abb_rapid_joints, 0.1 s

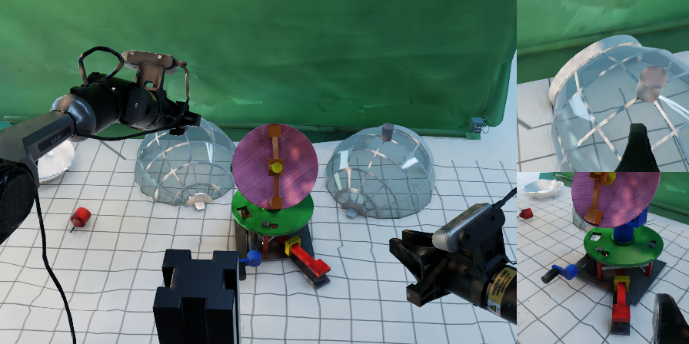R joints -17 72 -18 -75 -60 40, 285 -194 175, 72 65 -26, 67 -74 0, 17. L joints -15 116 -96 6 25 -8, 563 161 162, 74 -14 -66, -19 -98 0, 41. Camera -228 -36 718, 76 5 -64, 6 -100 0
T_ROB_R: MoveAbsJ [-17.5,71.8,-17.9,-75.3,-60.3,40.3], vmax, fine, tool0;
T_ROB_R: g_MoveTo 16.7;
T_ROB_L: MoveAbsJ [-15.0,116.0,-96.0,6.0,25.2,-8.1], vmax, fine, tool0;
T_ROB_L: g_MoveTo 40.9;

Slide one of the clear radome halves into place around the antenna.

T_ROB_R: g_MoveTo 16.9;
T_ROB_L: MoveAbsJ [-14.7,116.5,-96.6,6.6,24.1,-8.6], vmax, fine, tool0;
T_ROB_L: g_MoveTo 42.0;
